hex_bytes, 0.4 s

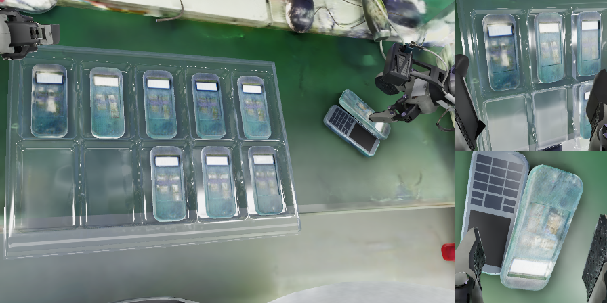R 529 633 374, -42 89 15, 32 0 95, 75. L -89 495 298, 28 78 56, 92 -38 6, 76. Camera 704, 31 89 33, 94 -33 0

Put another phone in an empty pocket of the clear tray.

7CE82783280A86D7F75F68008008008008008005F0
